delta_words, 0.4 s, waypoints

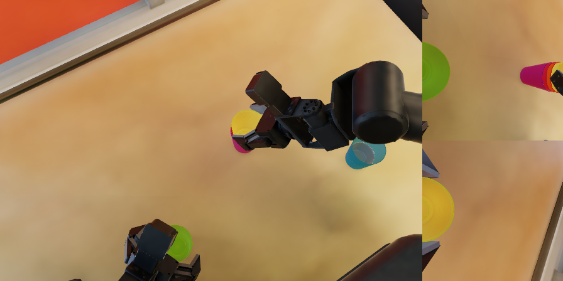R 76 751 313, -56 77 32, 49 0 87, 74. L -74 772 71, 32 76 56, 87 0 -49, 107. Camera 868, 0 94 34, 100 0 0

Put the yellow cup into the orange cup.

R up 2 near 1 tipaway 0 open 33 L right 3 down 12 tipaway 0 close 18
